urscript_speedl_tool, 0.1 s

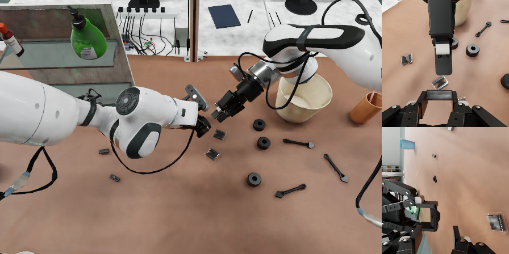R 96 689 467, -72 52 -45, 46 85 25, 48. L 51 703 451, 56 76 32, 49 0 -87, 40. Camera 887, 0 85 53, 100 -1 0

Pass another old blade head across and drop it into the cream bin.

speedl(in_tool([0.000, 0.000, 0.000, 0.00, 0.00, 0.00]), a=5) # right
rq_move(118) # right
speedl(in_tool([0.008, -0.002, 0.019, -0.01, 0.03, 0.03]), a=5) # left
rq_move(255) # left
